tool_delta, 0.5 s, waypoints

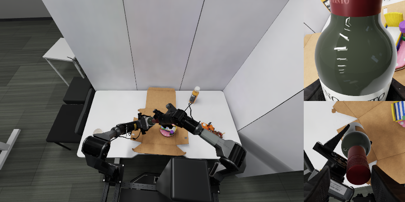R 24 743 349, -44 83 34, 67 56 -49, 49. L -25 873 397, 74 50 45, 21 46 -86, 60. Camera 1022, -1 84 55, 100 1 0

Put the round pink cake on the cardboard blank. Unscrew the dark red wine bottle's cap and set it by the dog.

R501504508498500500501 L499502500500500500459
